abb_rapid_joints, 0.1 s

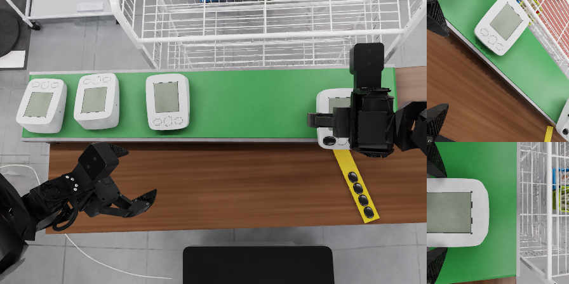R joints -70 -47 89 -93 -135 32 -59, 506 -197 116, 30 -1 -95, -3 -100 0, 96. L joints -46 79 -62 -127 65 50 -10, 401 218 158, 33 -44 -84, -80 -60 -1, 97. Camera 309 -12 905, 19 11 -98, -2 -99 -12
T_ROB_R: MoveAbsJ [-70.3,-46.8,89.2,-92.7,-134.6,32.4,-59.0], vmax, fine, tool0;
T_ROB_R: g_MoveTo 96.1;
T_ROB_L: MoveAbsJ [-45.9,78.9,-61.6,-127.3,65.3,50.1,-9.9], vmax, fine, tool0;
T_ROB_L: g_MoveTo 97.5;

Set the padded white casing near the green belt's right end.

T_ROB_R: MoveAbsJ [-72.6,-46.3,89.6,-83.3,-132.0,38.6,-52.6], vmax, fine, tool0;
T_ROB_R: g_MoveTo 84.9;
T_ROB_L: MoveAbsJ [-46.7,71.8,-58.5,-121.3,83.5,56.7,8.9], vmax, fine, tool0;
T_ROB_L: g_MoveTo 97.8;
